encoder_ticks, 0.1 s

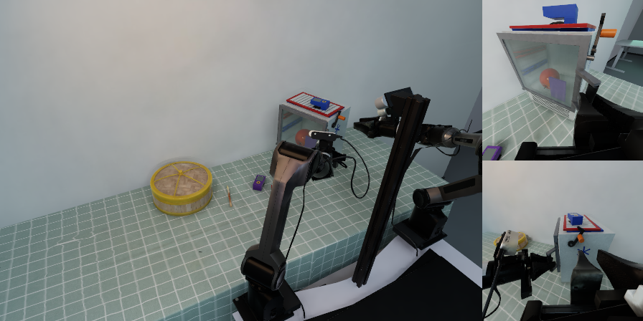R joints -17 54 -23 -73 -37 61, 299 -253 267, 92 35 -19, 35 -94 1, 29. L joints -61 113 -66 -31 -33 23, 335 -145 176, 71 -66 -26, -68 -73 0, 14. Camera -441 580 841, 73 -37 -58, -45 -89 0
1852,2664,1785,1215,1625,2736,29,1356,3331,1302,1697,1678,2315,14

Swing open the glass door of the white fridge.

1852,2664,1785,1215,1625,2736,30,1387,3270,1411,1779,1644,2241,9
